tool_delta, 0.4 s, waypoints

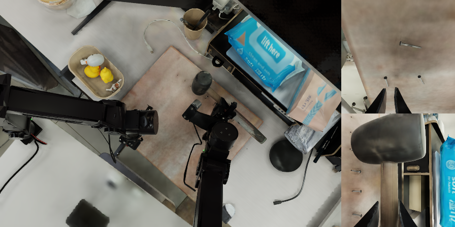R 150 930 200, 17 53 83, 41 -81 43, 20. L -87 979 106, 18 98 -11, 58 -2 81, 12. Camera 1022, 0 98 18, 100 0 0

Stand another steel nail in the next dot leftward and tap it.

R495479512497499498480 L501495509502501500501
